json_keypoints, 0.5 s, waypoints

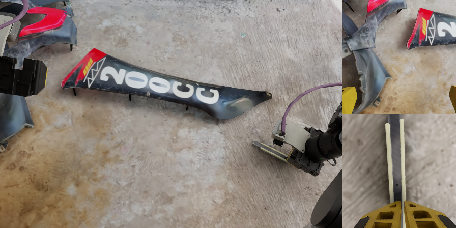R 271 -365 21, 14 19 -97, 86 -50 2, 3. L 373 246 248, 49 -16 -85, -22 -97 6, 93. Camera 4 11 856, 42 -9 -91, -4 -100 8
{"right": {"points": [254.4, -387.6, 137.7, 260.9, -359.5, 20.7, 280.6, -371.0, 21.3]}, "left": {"points": [313.4, 266.1, 350.9, 360.2, 191.3, 251.8, 385.2, 301.3, 245.0]}}

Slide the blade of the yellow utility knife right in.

{"right": {"points": [246.4, -395.4, 129.9, 252.6, -367.1, 12.8, 272.9, -379.0, 13.4]}, "left": {"points": [313.5, 266.1, 351.0, 360.2, 191.1, 251.9, 385.2, 301.6, 245.1]}}
